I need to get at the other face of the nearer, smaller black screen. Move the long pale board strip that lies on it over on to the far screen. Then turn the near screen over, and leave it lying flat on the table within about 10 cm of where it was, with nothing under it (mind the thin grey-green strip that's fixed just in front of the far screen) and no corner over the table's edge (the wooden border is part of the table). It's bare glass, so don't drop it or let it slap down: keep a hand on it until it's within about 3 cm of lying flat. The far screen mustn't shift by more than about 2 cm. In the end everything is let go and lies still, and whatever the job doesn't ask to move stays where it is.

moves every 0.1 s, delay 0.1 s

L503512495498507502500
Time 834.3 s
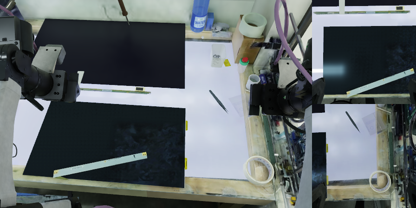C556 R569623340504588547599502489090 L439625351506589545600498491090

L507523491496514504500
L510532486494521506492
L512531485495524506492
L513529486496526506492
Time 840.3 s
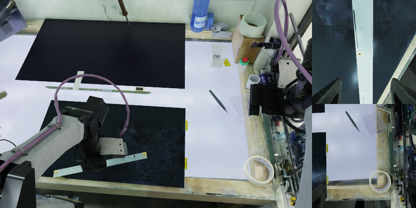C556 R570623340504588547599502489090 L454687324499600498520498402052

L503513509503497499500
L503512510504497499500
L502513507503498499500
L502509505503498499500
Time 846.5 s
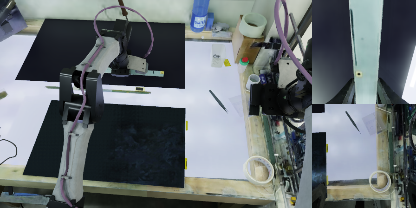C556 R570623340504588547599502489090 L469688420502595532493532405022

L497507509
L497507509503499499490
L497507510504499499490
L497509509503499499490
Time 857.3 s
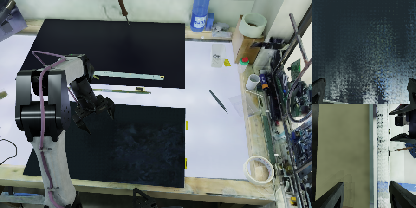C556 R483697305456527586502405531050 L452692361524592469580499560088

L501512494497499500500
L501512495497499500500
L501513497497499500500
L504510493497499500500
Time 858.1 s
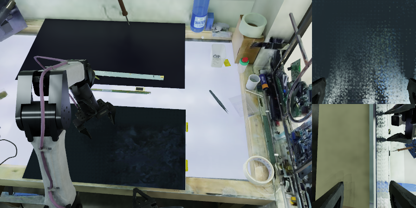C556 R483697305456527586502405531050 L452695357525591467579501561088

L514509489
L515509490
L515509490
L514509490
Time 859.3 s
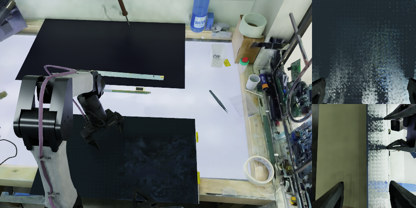C556 R483697305456527586502405531050 L460695348526591466579501562088

L510509493
L508509495
L506509497
L504509499
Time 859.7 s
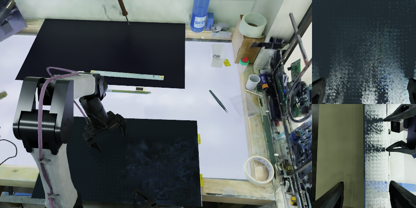C556 R483697305456527586502405531050 L462695346526590466579501562088

L504509500
L504509499
L504509499
L504509499
L504509499
L504509499
L504509499
L504509499
L504509499
L504509499
R499500498500500499494 L501494501
R499500496500500498494 L499479502
R499500497500501499488 L499479503
R498498497500501500488 L497465504500500501494
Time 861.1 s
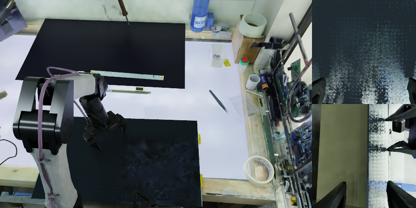C556 R483698304457529585499405531040 L462694347526591466579500562088

R498495499500501502488 L495454502500500501494
R498494500500501502488 L495458500500501501494
R498494500500501502488 L490458501505506498492
R498496499500500501488 L486460502509511496493
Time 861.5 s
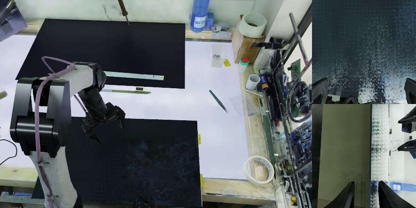C556 R483697304458528586500405531021 L462685350526592469579498561078

R498499498499500501488 L483457505514515494492
R499500498499499500490 L482454509518517494495
R499502498499499498493 L482452508519519494492
R499503497498498498494 L483453506519520495494
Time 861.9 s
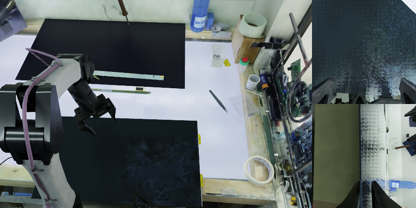C556 R483696305459525587501404529010 L456675354529594481586484548069

R498503497497498500495 L483454504519521496492
R497503497497498500495 L484454502520521496495
R497503497497498500504 L485452501521521497492
R497503497497498500500 L485452500521522498494
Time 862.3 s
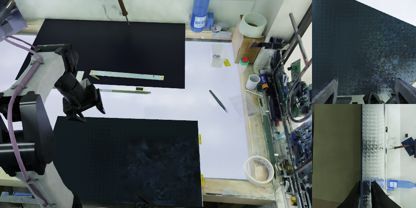C556 R483696305459525588501404528010 L450664357530595493592473528059

R497503497497498501500 L486451499522522499492
R497503497496498500500 L487452497522522500495
R497495498496498500500 L487452494522522502492
R497486498496498500500 L488452493522522503495
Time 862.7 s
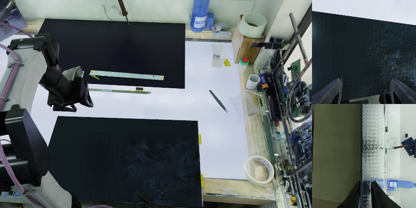C556 R483696305459525588501404528010 L444652358529595507595470505049

R497472499497498500500 L489451493522522505492
R497462500497498500500 L489452491522522505495
R497452505497498500500 L490453489522522507492
R498446509498498499504 L490454487521522508494
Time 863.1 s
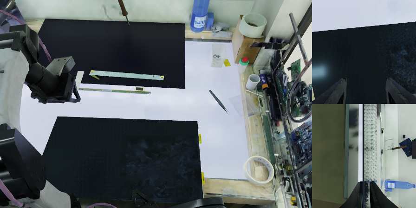C556 R482684305457526586502405530005 L438641356527594521595477481040

R500446512492499498500 L492454486521522509492
R502449513486499495504 L493454486521522510495
R501452510480499494500 L495455484521521511492
R502453507477499495504 L496455482521521512495
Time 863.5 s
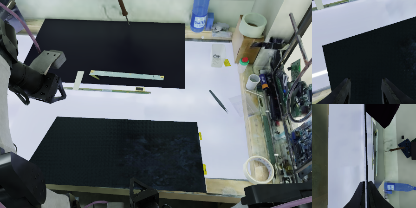C556 R482667309456536582504409542002 L434630352523592533592491461030

R505454503477500496500 L497456481520521514492
R507455501477500496500 L498457480520521515495
R509457499477500497500 L500458480519521516492
R510457498476500497500 L501460479518520516495
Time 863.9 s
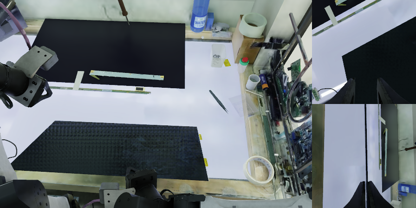C556 R481653311457555571505422563002 L431619347517588545583512446021

R511460496476499498500 L503460478517520518492
R512461494475499498500 L504462477517519518495
R511465494475498498500 L505463476516519519493
R510467494475498499500 L506464475516518520500
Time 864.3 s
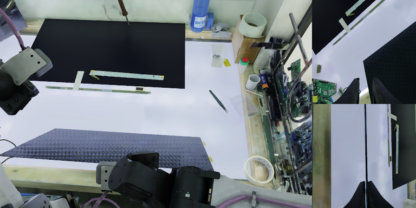C556 R483641312458571557507440580002 L429610340510582556570534437012

R510472494475497499500 L509465475515518521500
R510474493475497499500 L510466475514518522500
R510477493474496500500 L511468474513518523495
R510480494474496500500 L512469475512517523495
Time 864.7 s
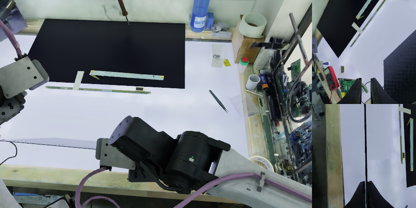C556 R484633315458582540511461591002 L429601333502576565550555434004

R510485494476495500500 L525484477507515514500
R509488493479494500500 L537496480503513505500
R509491491481492500500 L544508481498510498500
R508492487485492500500 L531510484497504496500
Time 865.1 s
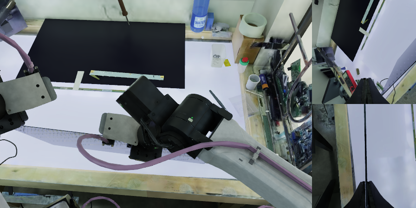C556 R485630320457587524515480597002 L438598326506572569531564430000

R508493489485492500500 L524514482496499496500
R508494492484493500500 L521519483495497495500
R507495495482494501500 L527523481495500495500
R507496493485495501500 L516513487499496496500
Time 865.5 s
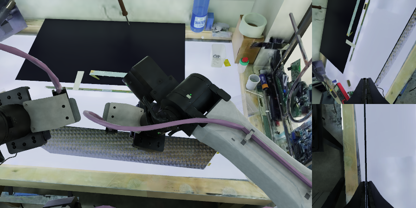C556 R486629323456589513513491599002 L449606319515578560526556421000

R507498493484495501500 L512513493500493496500
R507500495481495501500 L513517498501493496500
R506501500478495501500 L520524498500497496500
R505502494481495501500 L512515500503494496500
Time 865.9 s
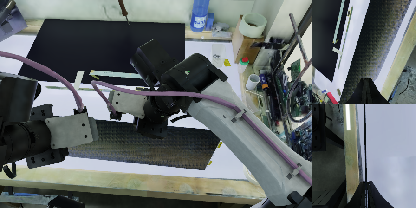C556 R488629329455589505512501599002 L457615315519583553520549415000

R505505494480496501500 L512513504504493496500
R505508497479496501500 L517514506505494495500
R504510504476496501500 L524521505504498496500
R504510498478496500500 L518513506505496495500
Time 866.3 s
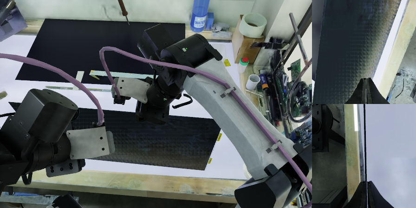C556 R488629335453588495512512599002 L463625313520585549516547413000

R503509488482496499500 L517513506506495494500
R504508481486496498500 L520515504506497494500
R504508478488496497500 L526522501505500495500
R504508479488497497500 L520514503505498495500
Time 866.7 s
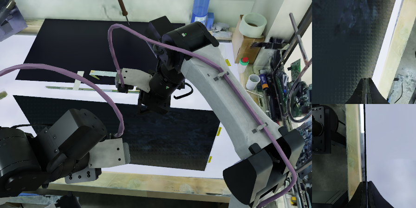C556 R488630338451587491511517598002 L469634312520585548512547412000

R504508480488497497500 L521514504505497494500
R504508480488497497500 L523517504504498495500
R504508480488497497500 L528525502502501497500
R504508480489497497500 L523517503502500496500
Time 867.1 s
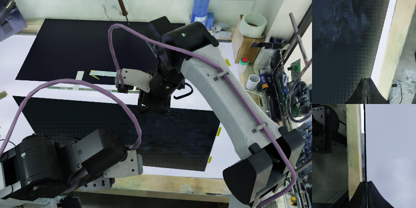C556 R488630338451586490511517598002 L475643310520586547509546412000

R504507480489497497500 L526516505502499497500
R504507481490497497500 L528517506503499497500
R505507483491498497500 L532524505502500499500
R505507485492498496500 L526518505
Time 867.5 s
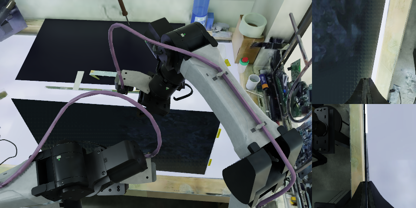C556 R488630336450586487510520597002 L482652310518588545504545411000

R505506486492498496500 L526518505503499498500
R505506487493498496500 L526521505503499498500
R505506487493498496500 L527528504502500500500
R506505488494498496500 L522521504
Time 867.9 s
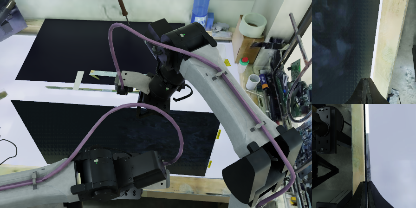C556 R488630336450585486510522597002 L488662310512589543500543410000

R506505488494498496500 L521521503502500499500
R506505488494498496500 L520523502503500499500
R506505488494498496500 L520533501502500502500
R506505488494498496500 L515525502
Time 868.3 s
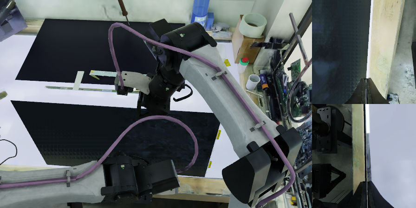C556 R488630336450585486510522597002 L492673309507591541496542409000

R505505489494499496500 L513524502502499500500
R505505489495499496500 L512526501503500500500
R505505490495499496500 L510533500502501502500
R506504491496499496500 L508528500502500502500
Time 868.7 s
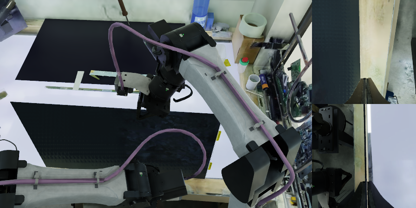C556 R488631335450585484509524597002 L494684308502591540492540409000

R505504492496499496500 L509520505503499498500
R505504492496499496500 L511514507503499495500
R505504492497499496500 L508513509503499496500
R505504493497499497500 L507508507503500497500
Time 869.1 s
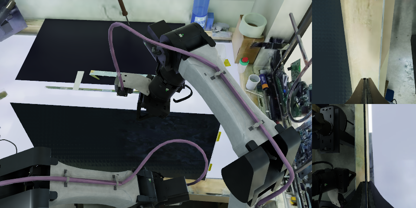C556 R488631334450585483509525596002 L495691308501592540491540409000

R505503493497499497500 L506506508503500497500
R505503493497499497500 L505506507503500497500
R505503493497499497500 L503507507503499498500
R505503493497499497500 L503507507
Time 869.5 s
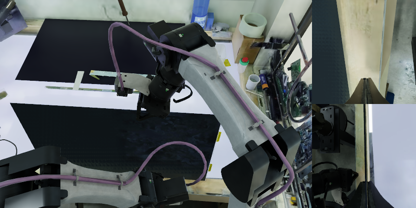C556 R488631334450585483509525596002 L495694309502591541492541409000

R505503493498499497500 L503506507
R505503494498499497500 L503505508
R505503494498499497500 L501506506
R505503495498500497500 L499506504
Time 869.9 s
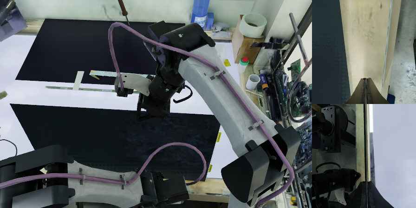C556 R488631334450585482509525596002 L497695311504590543493543410000

R505503495498500497500 L497506502
R505503495498500497500 L496506500
R505503495498500497500 L495506499
R505503496499500497500 L495506499
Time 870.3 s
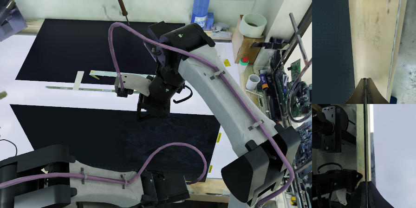C556 R488631334450585481509526596002 L497695311505590544493544411000

R505502496499500497500 L495506499
R505502497499500497500 L495506498
R505502497500500497500 L495506498
R505502497500500497500 L495506498
R505502497500500497500 L495506498
R505502498500500497500 L495506498
R505502497500500497500 L495506498
R504502497500500497500 L495506498
R504502497 L494506498498500502500
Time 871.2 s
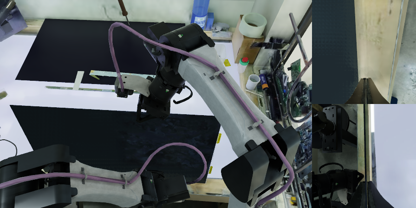C556 R488631333450585481508527596002 L498695312505589545493545411000

R504501497 L494506498498500502500
R504501498 L494506498498500502500
R504501498 L494506497497500502500
R504501498 L494506497497499502500
R504500504499501501514 L494506497497499502500
R504499510498502504512 L494506497497499502500
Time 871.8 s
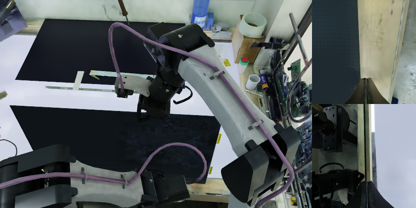C556 R489632333452585481509527596006 L498695312505589545493545411000

R502501515495502508526 L494506497497499502500
R499499518493503512518 L494506497497499502500
R496495512494502512509 L494506497497499502500
R493492508496501512518 L494506497497499502500
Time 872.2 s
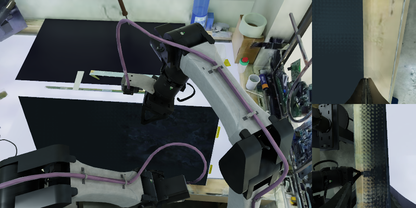C556 R492637339450584477512532594031 L498695312505589545493545411000

R492489506497501511518 L494506497497500502500
R491489506497501511510 L494506497497499502500
R491490507497501511500 L494506497497499502500
R491489508497501511500 L494506497497499502500
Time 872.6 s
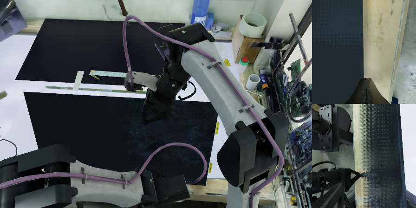C556 R492638341448582476511534593050 L498695312505589545493545411000

R491489507497501510500 L494506497497499502500
R492489506496501510500 L494506497497499502500
R492488503496501509500 L494506497497499502500
R493486500497501509500 L494506497497499502500
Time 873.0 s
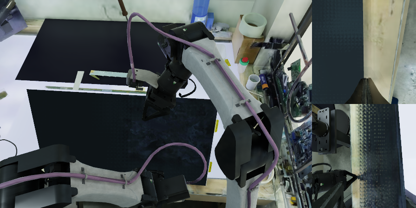C556 R492640344446580475511536593050 L498695312505589545493545411000

R493485497497501508500 L494506497497499502500
R493484496497501508500 L494506497497499502500
R493484496497501508500 L494506497497499502500
R493484496497501508500 L494506497497499502500
R493484496497501508500 L494506497497499502500
R493484496497501508500 L494506497497499502500
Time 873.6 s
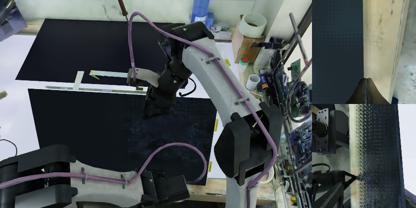C556 R492640345445580475510536593050 L498695312505589545493545411000

R493485496497501508500 L494506497497499502500
R494487496498501506500 L494506497497499502500
R496490496498500504500 L494506497497499502500
R497492497499500503500 L494506497497499502500
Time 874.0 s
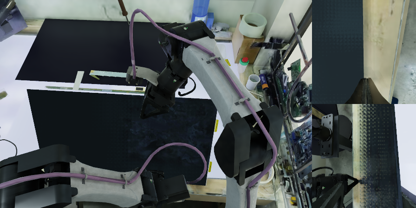C556 R490638344442577474509537592050 L498695312505589545493545411000

R498492497499501503500 L494506497497499502500
R499494496 L494506497497499502500
R499494497 L494506497497499502500
R499494497 L494506497497499502500
R499494496 L494506497497499502500
R499494496 L494506497497499502500
R499494496 L494506497497499502500
R499494496 L494506497497499502500
R499494496 L494506497497499502500
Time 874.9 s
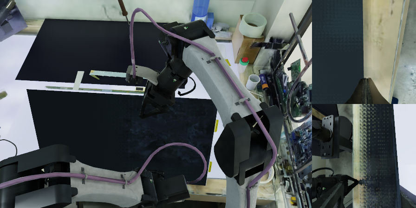C556 R490638344441577475509537592050 L498695312505589545493545411000

R499495496 L494506497497499502500
R499495497 L494506497497499502500
R500496497 L494506497497499502500
R501496497 L494506497497499502500
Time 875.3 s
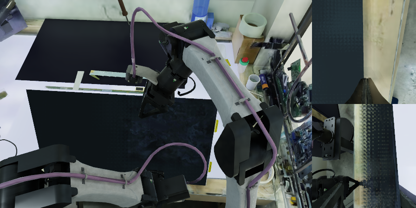C556 R489637344440576474508538592050 L498695312505589545493545411000

R501497498 L494506497497499502500
R501497498 L494506497497499502500
R501497497 L494506497497499502500
R501497498 L494506497497499502500
R501497498 L494506497497499502500
R501497498 L494506497497499502500
R501497497 L494506497497499502500
R501497497 L494506497497499502500
R501505509497501502512 L494506497497499502500
R502513520496502504512 L494506497497499502500
R502524529495501503516 L494506497497499502500
